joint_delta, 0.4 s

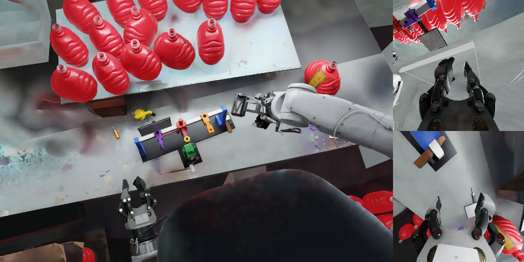R joints -7 -37 -16 -87 -32 -11 39, 490 -263 68, 35 16 -92, 84 -49 23, 85. L joints 119 -76 -63 -116 -70 -37 -13, 334 162 235, 99 0 14, -5 94 35, 20. Camera 163 35 1042, 31 -8 -95, -26 -97 0

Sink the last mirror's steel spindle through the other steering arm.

R529373480700538317592501 L500500500500500500500501
